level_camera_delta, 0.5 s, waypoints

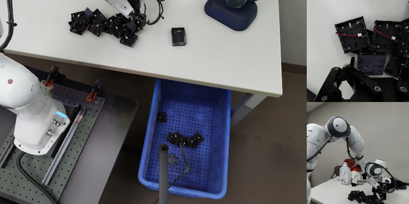R -101 800 708, -11 99 -10, -72 -1 69, 79. Camera 831, 0 92 39, 100 0 0

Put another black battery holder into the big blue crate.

R505508504500499498499
